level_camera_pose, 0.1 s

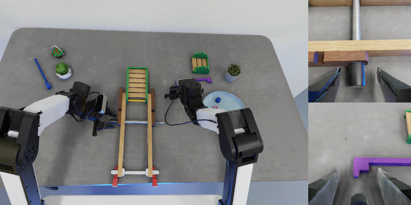R 178 823 539, -16 53 83, 98 0 18, 50. L -107 823 355, 71 71 0, 1 -1 -100, 49. Camera 842, 7 88 48, 100 -8 0
R544706385484553583598500518050 L473706339571571500501499400049

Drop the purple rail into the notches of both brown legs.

R548707388491553584599497512049 L473706339571571500501499400050
